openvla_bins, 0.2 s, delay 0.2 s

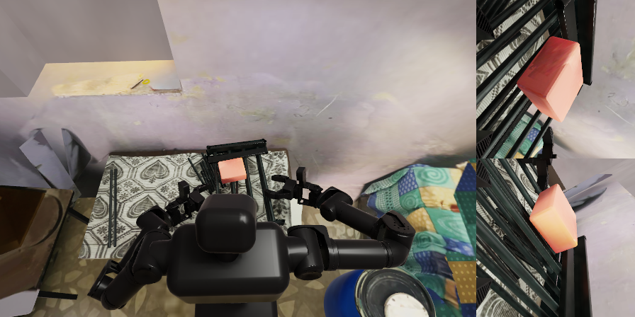R 124 116 1189, -88 -18 44, 47 -51 72, 94. L -88 144 1184, 77 -36 54, 64 39 -66, 94. Camera 1249, -2 -51 -86

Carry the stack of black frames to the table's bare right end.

151 129 127 128 131 132 255 151 126 128 128 131 133 255
